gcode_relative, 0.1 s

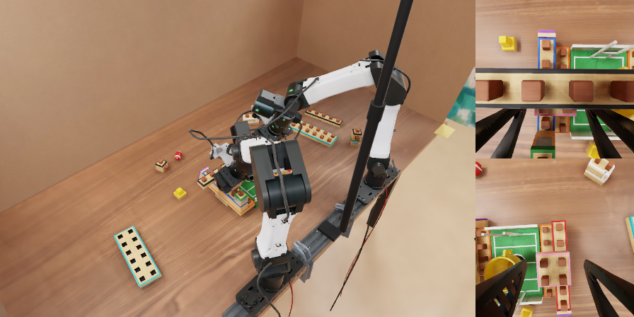R 330 -75 119, 40 -4 -92, -7 -100 1, 83. L 302 123 95, 45 -1 -89, 1 -100 1, 82. Camera -251 601 912, 52 -48 -70, -68 -73 0

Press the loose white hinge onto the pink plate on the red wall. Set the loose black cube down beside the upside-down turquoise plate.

T1 G91 G1 X24.2 Y-8.4 Z-0.7 A0.0 B-0.3 C-3.5 S83.4
T2 G91 G1 X-3.8 Y-0.3 Z10.7 A0.0 B-0.3 C-0.1 S83.9
